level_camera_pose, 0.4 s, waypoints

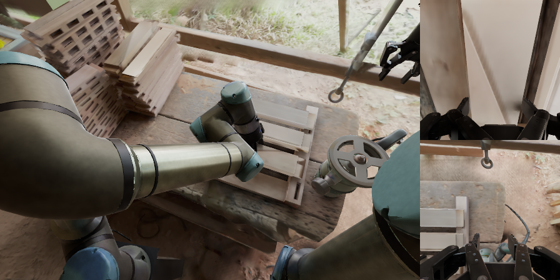R 491 439 446, 0 100 0, 93 0 -37, 50. L 133 698 349, 32 94 -13, 38 0 92, 87. Camera 763, -6 86 51, 100 7 0
R623610362500600500593500463050 L533675337532594487538500592087

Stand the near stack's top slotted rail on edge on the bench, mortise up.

R605609361500599513600500495050 L514642343529595491520503598088
